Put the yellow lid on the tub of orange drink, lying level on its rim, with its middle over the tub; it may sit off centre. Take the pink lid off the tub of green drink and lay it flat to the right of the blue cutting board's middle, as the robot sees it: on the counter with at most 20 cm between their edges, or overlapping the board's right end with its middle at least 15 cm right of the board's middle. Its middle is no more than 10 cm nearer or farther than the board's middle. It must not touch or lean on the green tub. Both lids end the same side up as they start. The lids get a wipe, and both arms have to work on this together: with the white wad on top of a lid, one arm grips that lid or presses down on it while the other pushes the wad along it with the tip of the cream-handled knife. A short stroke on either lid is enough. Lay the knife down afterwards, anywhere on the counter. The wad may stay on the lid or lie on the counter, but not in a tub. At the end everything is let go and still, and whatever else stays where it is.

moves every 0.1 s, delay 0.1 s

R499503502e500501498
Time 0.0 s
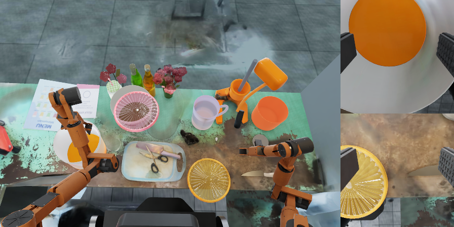C565 R598771326499597525600503495074e620759277 L396768349498600500600502497072e423743306

R494510508502500500500e498505493
R489518515504501500500e496510486
R486528519504502499500e495514480
R483535521506501499500e495516474
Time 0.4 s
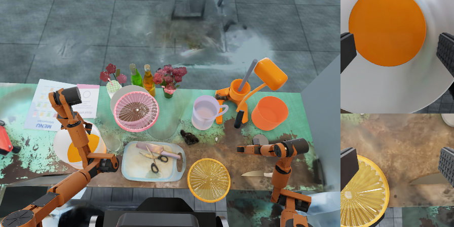C565 R595777332500595531600502493074e619762271 L396768349498600500600502497072e423743306

R479540520507500499500e494517468
R478542518507500498500e494516468
R476542516508499498500e494515467
R475540510507498499500e494513466
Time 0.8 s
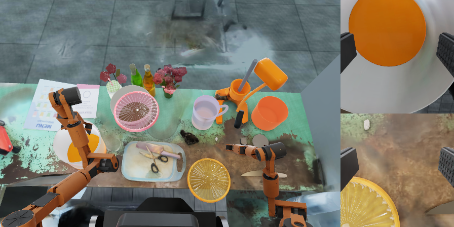C565 R587794341503591542600500493074e617769259 L396768349498600500600502497072e423743306

R475536505507497499500e495511468
R477530502506496500500e496508472
R481523499504497500500e497505479
R488514498e498503488
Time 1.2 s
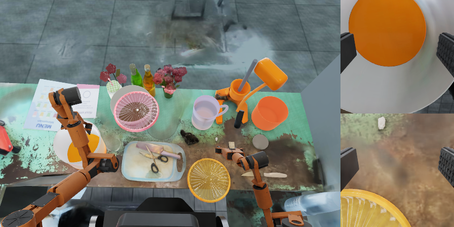C565 R578807343502587550600500497074e615772248 L396768349498600500600502497072e423743306

R494505499e499501495
R497501499
R497501500
R497501500
R498500500
R498501499
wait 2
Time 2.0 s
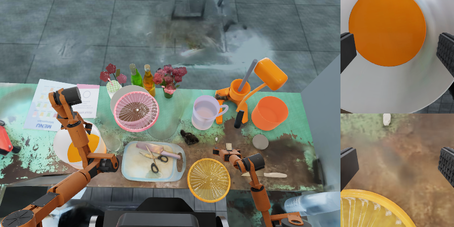C565 R577809343502587550600499497074e614773246 L396768349498600500600502497072e423743306

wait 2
R498503507501499500500e501500500
R495513524503500501500e499499506
R492524539505500501500e497499511
R491528545506500500500e495499515
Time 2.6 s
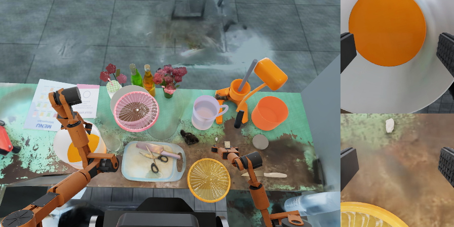C565 R575815352501585553600501498074e614773248 L396768349498600500600502497072e423743306

R494526540505500499500e495498515
R496517527503499499500e496499511
R499507510e499499504
R500502501
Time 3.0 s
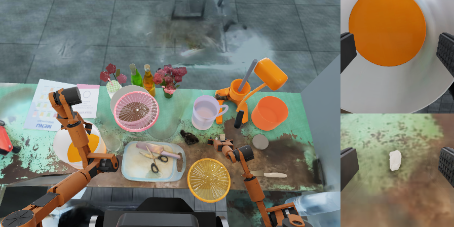C565 R574823363502582557600500498074e612773253 L396768349498600500600502497072e423743306

hold
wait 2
R499500501500500500495
R499501501501500500495
R499501501501500500491
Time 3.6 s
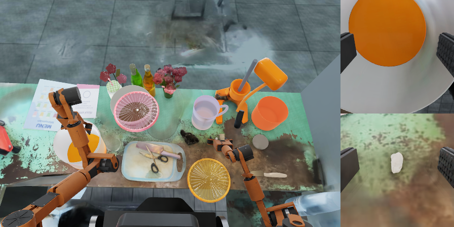C565 R573822364502582558600500498069e612773253 L396768349498600500600502497072e423743306

R499502501500501500491
R499502501500501500491
R498501501500500500491
R499502500500500500491
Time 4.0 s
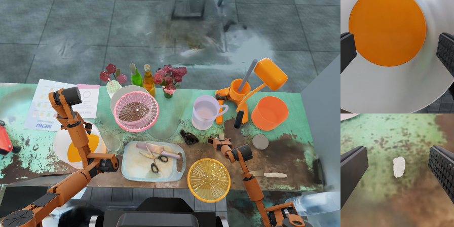C565 R573823365502581558600500497056e612773253 L396768349498600500600502497072e423743306

R500503500500500500491
R500503500500500500491
R499502500500500500491
R500502500500500500491
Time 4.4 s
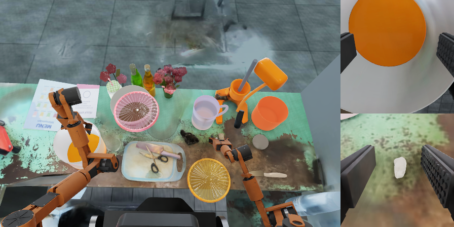C565 R573823365502581558600500497041e612773253 L396768349498600500600502497072e423743306

R500503500500500500491
R500503500500500500491
R500502500500500500495
R500503501
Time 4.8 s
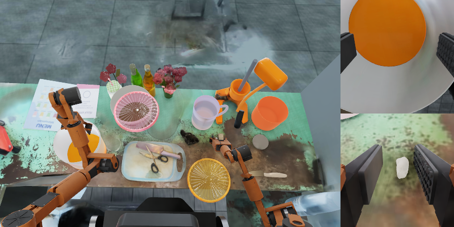C565 R572824365501581559600500498029e611773253 L396768349498600500600502497072e423743306

R499505498
R500500500
R500500500
hold
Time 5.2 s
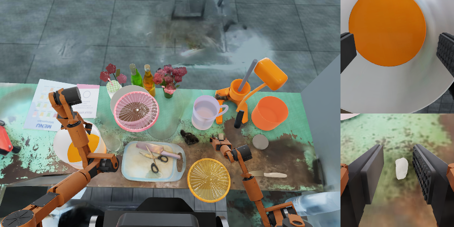C565 R572824365502581558600500497029e611773253 L396768349498600500600502497072e423743306

hold
R500499500
R500498500
R500499500500500500495
R500499500500500500495
R500500500500500500491
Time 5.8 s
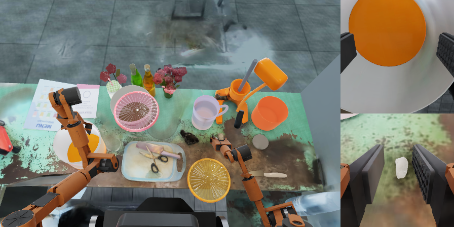C565 R572823365502581558600500497027e611773253 L396768349498600500600502497072e423743306

R500500500500500500491
R500499500500500500491
R500500500500500500492
R500500500500500500493
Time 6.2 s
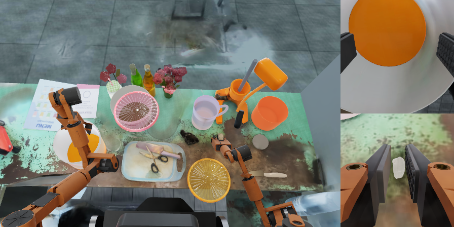C565 R572823365501581558600500497013e611773253 L396768349498600500600502497072e423743306

R500500500500500500494
R500500500500500500495
R500500500500500500495
R500500500500500500495
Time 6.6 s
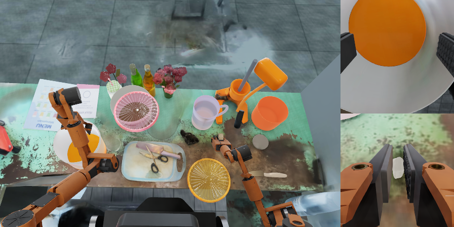C565 R572823365501581558600500497010e611773253 L396768349498600500600502497072e423743306

R500500500500500500505
R500479489
R500458478
R500474486
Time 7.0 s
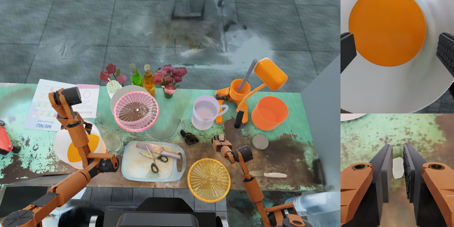C565 R572815360502581558600500498011e612773252 L396768349498600500600502497072e423743306

R501496497
hold
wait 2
R499501498500498499500e503499498
R498503492499492498500e512497496
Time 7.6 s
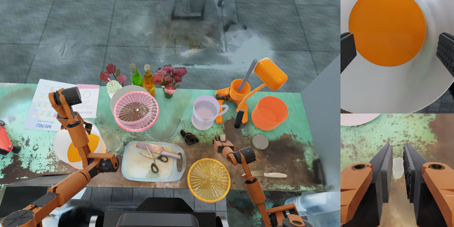C565 R572813359501581558600499498011e615772252 L396768349498600500600502497072e423743306

R498506484497484497500e524494494
R498508476496478496500e533490492
R497509468496473496500e540487489
R499509460495470496500e544483487
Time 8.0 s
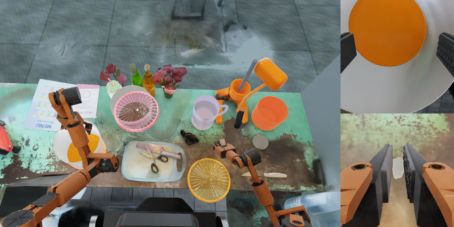C565 R570816351490584553596495526011e624769249 L396768349498600500600502497072e423743306

R501508453495470497500e545479486
R502506449495471498500e544477484
R504503448495472499500e540475485
R505499451496476501500e536475485
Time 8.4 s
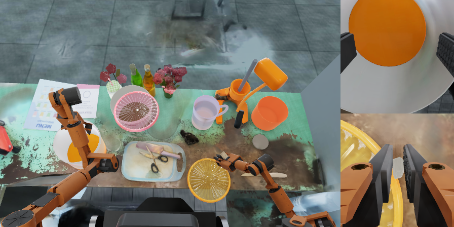C565 R569819331472588538574494567011e642761243 L396768349498600500600502497072e423743306

R504497457496481501500e529478487
R504497467497486501500e521483491
R504498482499492501500e513489493
R502499493499497500500e505496497
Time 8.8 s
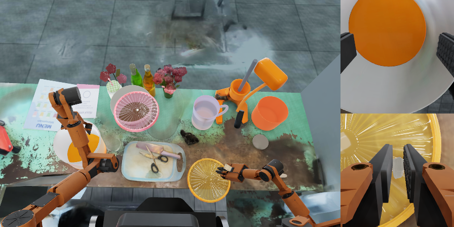C565 R570818314462589525553499585011e653753237 L396768349498600500600502497072e423743306

hold
hold
hold
hold
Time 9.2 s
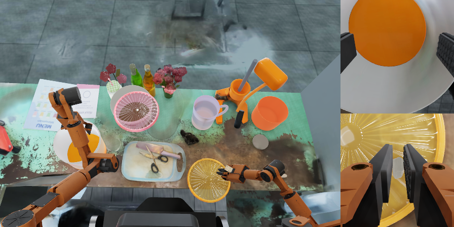C565 R571818313462589524552499585011e654752237 L396768349498600500600502497072e423743306

R500505500500500501490
R500509500
R500507500
R500503499501500500527
R500500500501500500527
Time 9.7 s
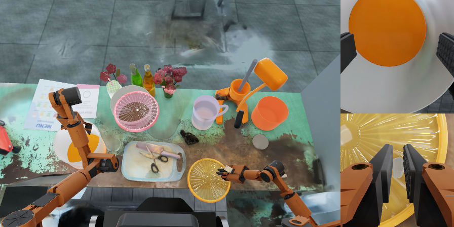C565 R570820313461589524552499585012e654752236 L396768349498600500600502497072e423743306

R500500500500500500522
R500500500500500500505
hold
hold
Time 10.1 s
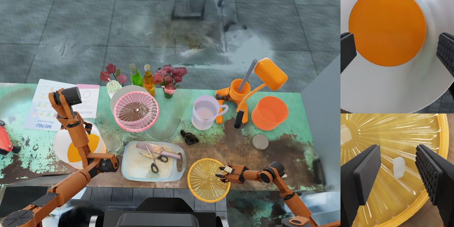C565 R570820313461589525552499585035e653752239 L396768349498600500600502497072e423743306

hold
R500482499496496494508
R501465499493492487508
R499475504497494492506
R499493503
hold
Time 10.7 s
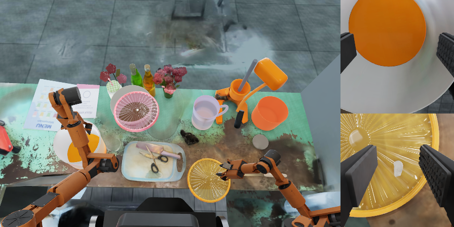C565 R570811313469594517545499589042e651753249 L396768349498600500600502497072e423743306

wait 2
R505501501500499499500e503498499
R518505502500496497500e508493499
R534510504500493494500e515487498
R550513505500490491500e519482498
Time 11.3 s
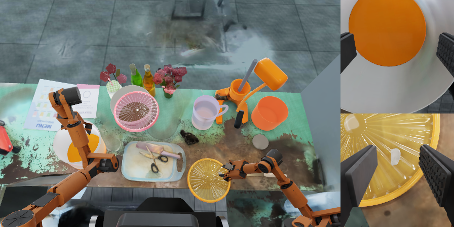C565 R578814313473595514539498592042e654749248 L396768349498600500600502497072e423743306

R562512505499488489500e523477497
R571510504498488488500e525474495
R577508502498488489500e525472492
R580505500497489490500e524471488
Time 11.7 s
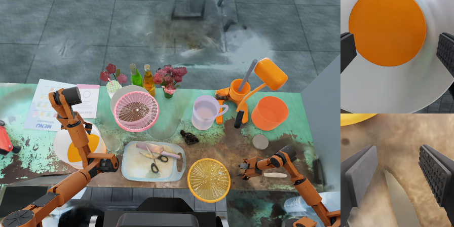C565 R607819314488599507519495598042e663739246 L396768349498600500600502497072e423743306

R577501497497490491500e522472488
R570498495497492493500e518475487
R560496494497493494500e514479489
R544496494498495496500e510484491
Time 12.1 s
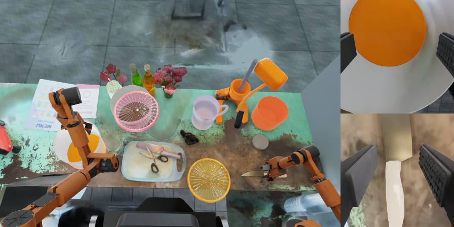C565 R638819311498600501504499600042e671729241 L396768349498600500600502497072e423743306

R526498496499498498500e506491494
R510499498e502497498
R502499500
hold
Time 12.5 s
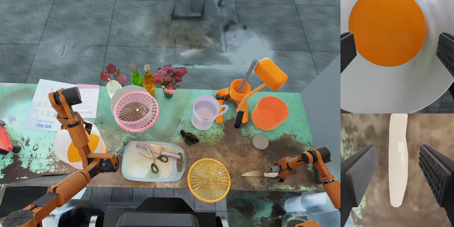C565 R644818310500600500502500600042e673726239 L396768349498600500600502497072e423743306

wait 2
R500506499
R499512499500501500500
R499511499
R499511499
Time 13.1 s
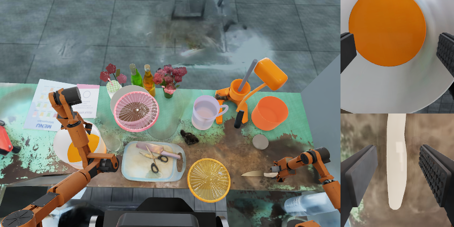C565 R644821310500600501502499600042e673727239 L396768349498600500600502497072e423743306

R500512500
R500512500
R500507500
R499502499500500500460
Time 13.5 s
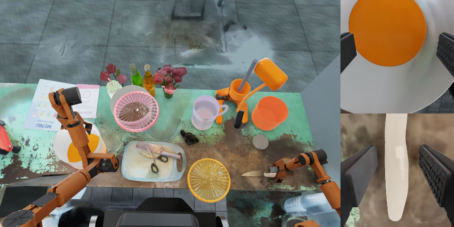C565 R644825310500600501503499600042e672728239 L396768349498600500600502497072e423743306

R500500500500500500460
R501500499499500500470
R500501500500500500480
R500500499500500500480
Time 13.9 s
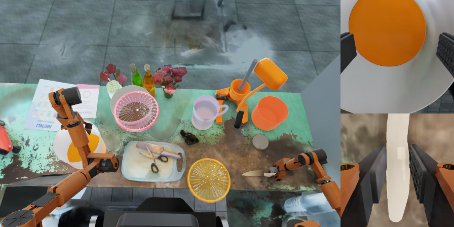C565 R644825310500600500503500600021e672727239 L396768349498600500600502497072e423743306

R500500500500500500480
R500478500
R500456500
R500471501
R500494501
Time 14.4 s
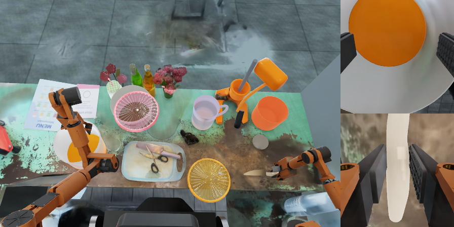C565 R644814311500600501502499600021e673725239 L396768349498600500600502497072e423743306

hold
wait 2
L506497510503505500500e502498501
L523488536509517501500e506494504
L548475563517531501500e511489507
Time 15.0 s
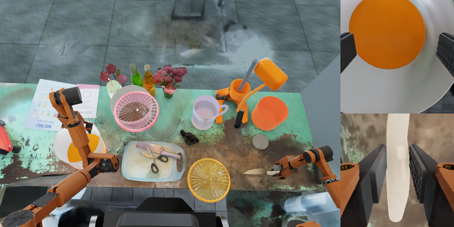C565 R644814310500600501503499600021e674725239 L399767353498600504600503491072e424742306

L577461578523542501500e515484509
L604451576526547501500e518482510
L619446559525547500500e519481509
L619448537522543500500e518481508
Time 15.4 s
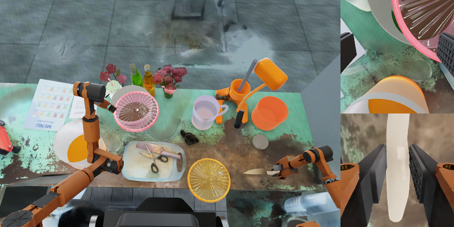C565 R644814310500600501503499600021e674725239 L435750383510593536575517436072e430736309

L602456518517534500500e515484506
L562474505510520500500e509490503
L523490500504508500500e503497501
L504499500
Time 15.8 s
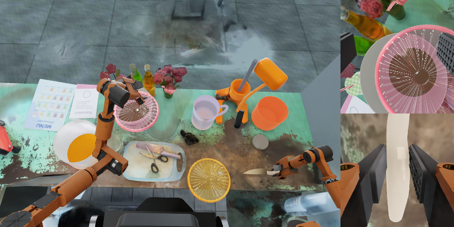C565 R644814310500600501503499600021e674725239 L472734390529583547542533416072e436730312

hold
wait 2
L504506499499501500500e500503498
L515522497499504499500e501513492
L530544492498508499500e501526482
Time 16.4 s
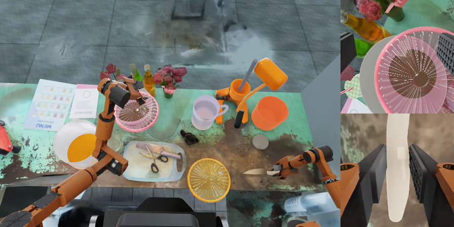C565 R644814310500600501503499600021e674725239 L473736390530583546541533415072e436732310

L544565483497511498500e501537473
L556580471496513496500e501544463
L567593455494515494500e502548453
L575597438493516491500e502548445
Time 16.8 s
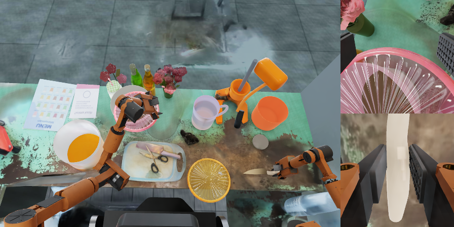C565 R644814310500600501503499600021e674725239 L498770378543583534524526407072e436749294

L578593422492515489500e502545439
L579585407492514488500e502540434
L575572399491512486500e502533433
L568555398491510486500e502525436
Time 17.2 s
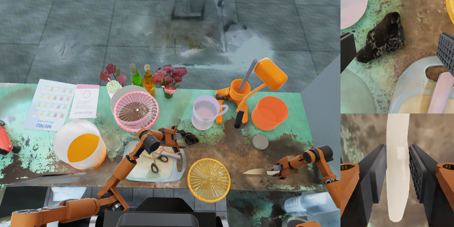C565 R644814310500600501503499600021e674725239 L531805340563576514507512401072e437765269

L558540404491508487500e503518441
L548526416492505488500e502512450
L535515436494503491500e501507462
L519509461496502495500e501503477
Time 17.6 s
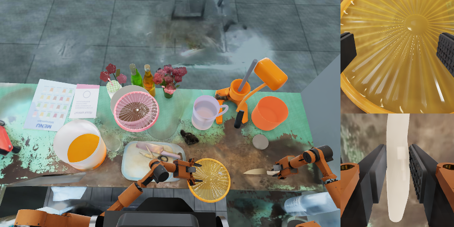C565 R644814310500600501503499600021e674725239 L552818304576565499498501400072e437772249

L507502486e501501492
L501500497
hold
hold
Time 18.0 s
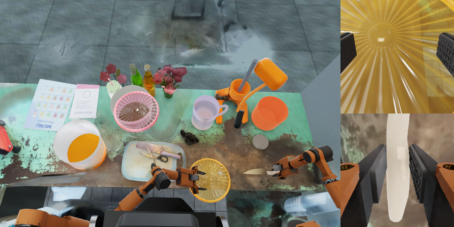C565 R644814310500600501503499600021e674725239 L553819300577564498498499400072e437772245

hold
L500501500500500500460
L500503500500500500460
L500503500500500500460e485504514
L500502500500500500474e480504520
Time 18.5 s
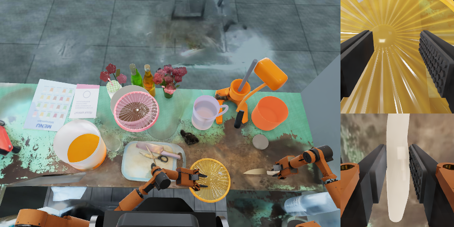C565 R644814310500600501503499600021e674725239 L554819300577563498499499400026e436773246

L499502500501501500493
L499504501
L500503500
L500502500e489501512
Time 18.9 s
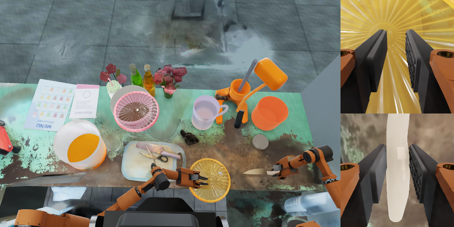C565 R644814310500600501503499600021e674725239 L553820300577564498498499400018e431774251

L500503500e487501514
L499504501
L499502501
L499503500
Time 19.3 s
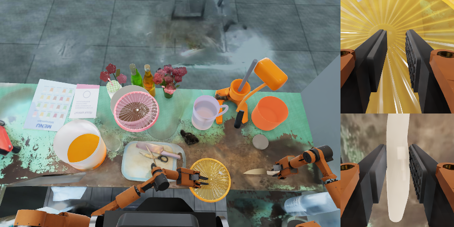C565 R644814310500600501503499600021e674725239 L554820301578563498498500400018e429774254

L500504499
L500500500
L500500500
hold
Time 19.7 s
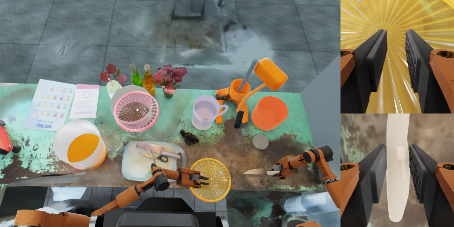C565 R644814310500600501503499600021e673725240 L554820301578563498498500400018e429774254

hold
R495501500499500499490e497504504
R482503499497501497490e490515514
R466504498496503494490e480527525
R454503500497504492490e470536532
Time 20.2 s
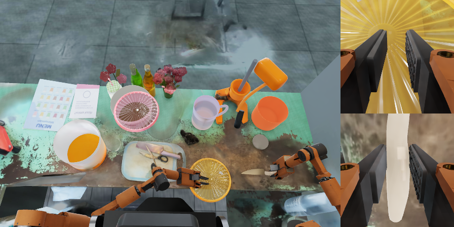C565 R637815310505600496507503600021e668732246 L554820301578563498498500400018e429774254

R449500501498506491490e461541535
R450495500500509491490e457540532
R455491500502510493490e457535526
R464491499503509495490e463527518
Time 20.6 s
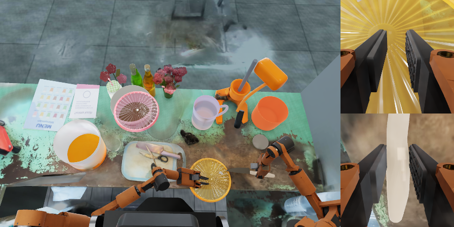C565 R617813310518598494521502598021e654746258 L554820301578563498498500400018e429774254

R476494499502506497490e476517511
R492498500e491506505
R498500500
hold
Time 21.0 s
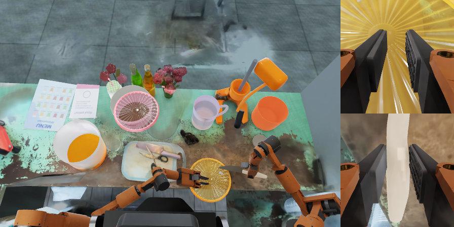C565 R610812310520598495526500597021e646752262 L554820301578563498498500400018e429774254

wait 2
R500506500
R500512501
R498507494
R497501488
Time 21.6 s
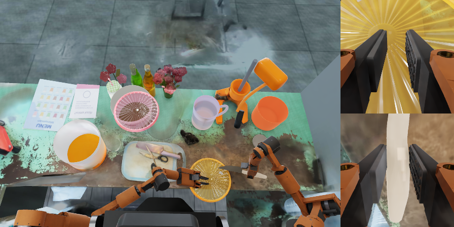C565 R610815309520598495527499596021e646752261 L554820301578563498498500400018e429774254

R497500487
R497501487
R497501486
R497500486
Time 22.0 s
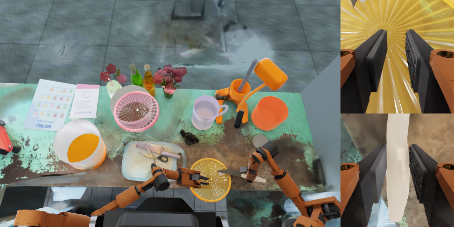C565 R609815304520598495527499596021e647753258 L554820301578563498498500400018e429774254

R496500486
R496500487
R497500488
R498500489
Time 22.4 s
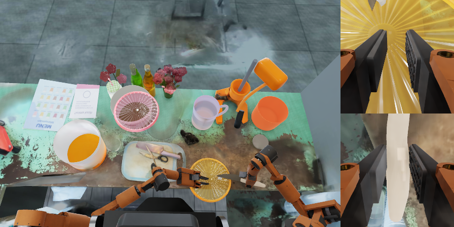C565 R607815298520598495526499597021e647754255 L554820301578563498498500400018e429774254

R498500491
R502482499
R507464506
R505477505
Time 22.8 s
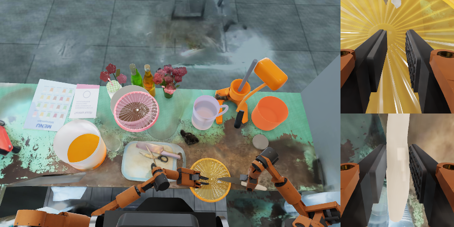C565 R608808296520598494526500597021e647754255 L554820301578563498498500400018e429774254

R501495502
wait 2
R501501501e501500498
R504504504499499502490e503499494
R508509507498497505490e507499487
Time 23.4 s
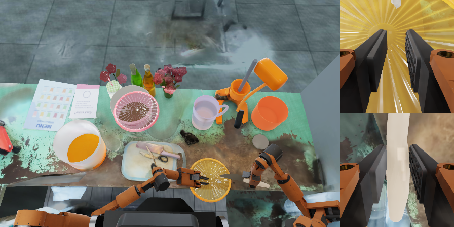C565 R609807298519598495525500597021e649752256 L554820301578563498498500400018e429774254

R514513509498495507490e509498482
R520515511498494507490e511496479
R527516514499495507490e512495478
R533516515500495507490e513493476
